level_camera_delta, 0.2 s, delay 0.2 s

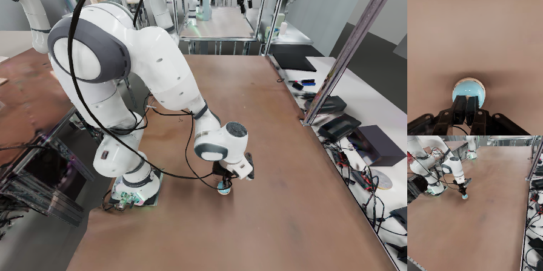R 102 726 380, 0 100 0, -10 0 -100, 0. Camera 776, 0 72 69, 100 0 0

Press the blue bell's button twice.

R502499498500500500499
